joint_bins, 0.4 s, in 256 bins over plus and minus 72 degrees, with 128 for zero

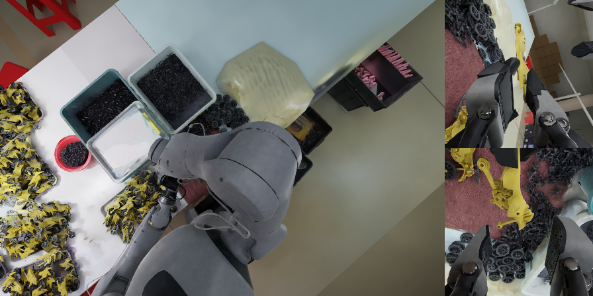R joints -113 76 110 -124 -15 -30 12, 315 -155 206, 2 10 -99, 91 41 6, 50. L joints 63 -59 -11 -98 -4 -18 15, 289 -111 142, 44 -90 4, -31 -11 94, 6. Camera 206 -293 930, 4 -3 -100, -64 -77 0

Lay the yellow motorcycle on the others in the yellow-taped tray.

131 128 128 115 121 146 132 107 132 128 123 127 108 125 117 0
